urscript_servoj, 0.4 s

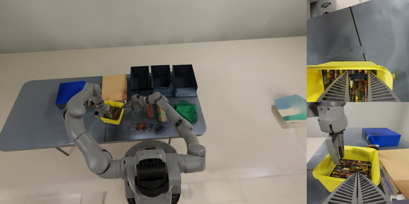R joints -24 -9 -45 -56 14 -14 57, 592 211 124, 8 89 -45, 100 -9 1, 0. L joints -43 39 143 -70 61 -63 4, 530 353 83, 2 -1 -100, 26 96 -1, 42. Camera -184 -6 1325, 56 -3 -83, -7 -100 -1
servoj([-0.4131, -0.1580, -0.7906, -0.9825, 0.2400, -0.2395, 0.9975]) # right
rq_move(255) # right
servoj([-0.7542, 0.6823, 2.4972, -1.2182, 1.0594, -1.0913, 0.0619]) # left
rq_move(167) # left

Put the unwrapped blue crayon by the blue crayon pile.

servoj([-0.9017, 0.6427, 2.5638, -1.2188, 1.0500, -1.1708, 0.1458]) # left
rq_move(181) # left
